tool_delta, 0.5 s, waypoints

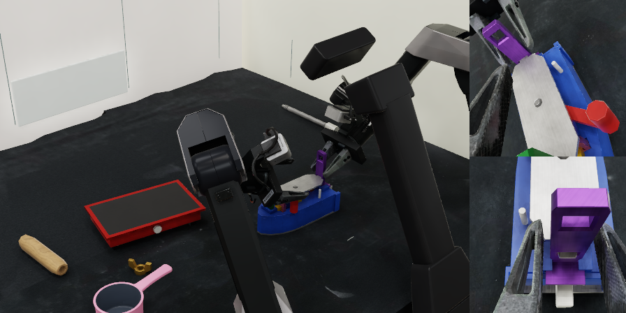R 186 750 1288, -69 49 -53, -61 0 79, 34. L 115 698 1164, 85 27 45, 30 45 -84, 79. Camera 843, 0 49 87, 100 0 0

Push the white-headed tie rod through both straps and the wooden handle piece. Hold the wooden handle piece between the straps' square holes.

R497505466498498510509 L509509458500500500501
